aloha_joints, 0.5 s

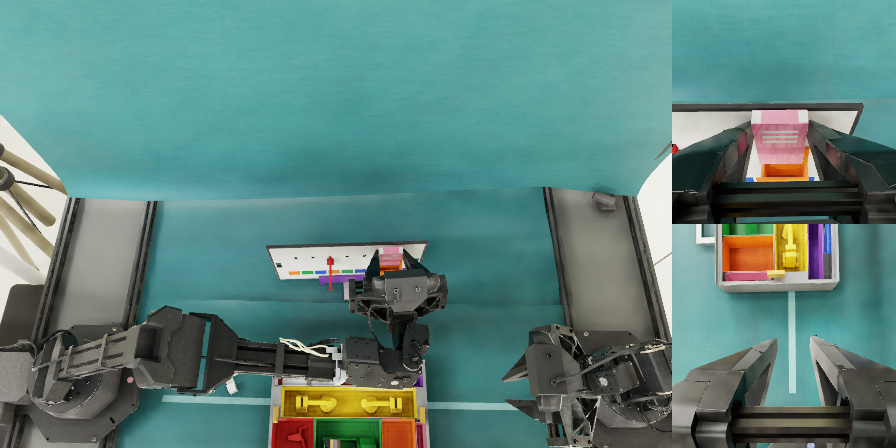R joints 16 -48 50 -9 55 18, -29 -237 224, 0 57 -82, 100 0 0, 24. L joints -1 47 -33 73 90 -104, 188 -71 189, 95 6 -29, 6 -100 -1, 38. Camera -147 -4 1031, 42 3 -91, 2 -100 -2
[-0.016, 0.814, -0.572, 1.267, 1.571, -1.817, 0.63, 0.271, -0.844, 0.880, -0.164, 0.952, 0.313, 0.40]

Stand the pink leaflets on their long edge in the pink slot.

[-0.154, 0.805, -0.512, 1.353, 1.643, -1.658, 0.44, 0.271, -0.844, 0.880, -0.164, 0.952, 0.313, 0.42]
